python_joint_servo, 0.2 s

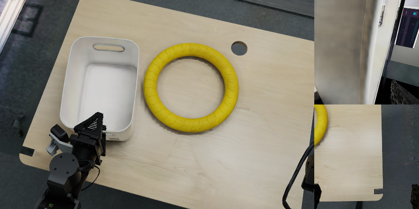R joints -14 78 100 -83 -6 -12, 282 -282 319, 49 -2 -87, -3 -100 0, 94. L joints 0 46 7 21 2 -95, 297 218 136, 95 -6 -30, 31 8 95, 58. Camera 119 22 963, 30 8 -95, 25 -97 0
right.servo_j([-0.253, 1.361, 1.745, -1.454, -0.106, -0.203])
right.gripper.move(0.094)
left.servo_j([-0.004, 0.796, 0.128, 0.367, 0.042, -1.651])
left.gripper.move(0.058)

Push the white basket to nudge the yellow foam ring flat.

left.servo_j([0.006, 0.543, 0.107, 0.118, 0.053, -1.649])
